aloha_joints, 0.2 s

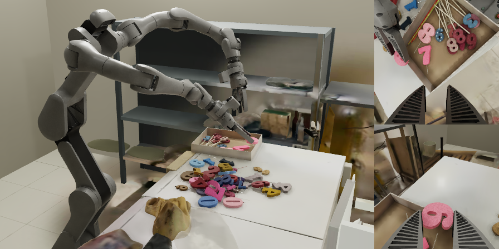R joints 29 -10 -106 -82 112 -8 -48, 659 174 89, 69 30 -66, 41 -91 1, 62. L joints -76 62 151 -75 -3 -42 -36, 582 357 163, 29 -30 -91, -64 65 -42, 44. Camera 1018 -1670 832, -32 88 -34, 94 34 0
[-1.331, 1.090, 2.632, -1.307, -0.060, -0.736, -0.625, 0.36, 0.509, -0.170, -1.855, -1.432, 1.958, -0.143, -0.837, 0.52]

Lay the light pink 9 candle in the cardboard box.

[-1.331, 1.090, 2.632, -1.307, -0.060, -0.736, -0.625, 0.37, 0.503, -0.126, -1.852, -1.412, 1.970, -0.160, -0.831, 0.48]
